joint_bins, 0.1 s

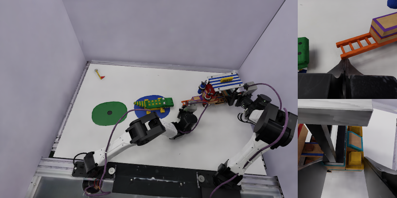R joints -30 115 56 38 -45 -18, 475 -442 90, 92 30 -26, 31 -95 1, 63. L joints -63 151 94 46 -58 -5, 404 -151 27, 99 -6 -10, -7 -100 -6, 0. Camera -135 50 882, 56 2 -83, 7 -100 3

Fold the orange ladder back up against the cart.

128 128 128 128 128 128 62 130 119 127 122 139 129 0
